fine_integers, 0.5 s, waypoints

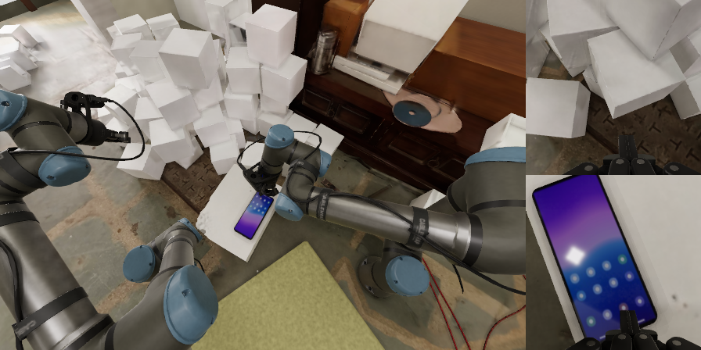R 277 38 209, -17 21 -96, 75 66 2, 0. L 371 500 418, 49 0 -87, -1 -100 0, 0. Camera -21 2 923, 47 4 -88, 4 -100 -3
27676,3757,20904,-11846,-26419,-1815,42,37143,49958,41803,30381,-180,7962,0

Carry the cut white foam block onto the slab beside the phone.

38259,980,18581,-18552,-22027,-3348,17,37144,49958,41807,30381,-181,7963,27
